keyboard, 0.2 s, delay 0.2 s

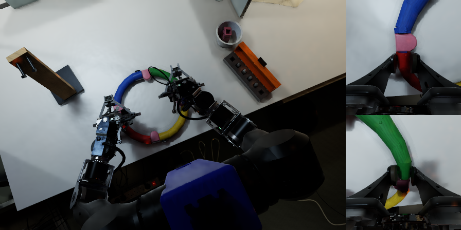R 30 898 235, -4 98 20, 96 -2 28, 30. L -199 896 134, -6 97 25, 97 -1 26, 30. Camera 919, 0 99 16, 100 0 0

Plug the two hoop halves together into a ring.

R> w1 x30 L> x30
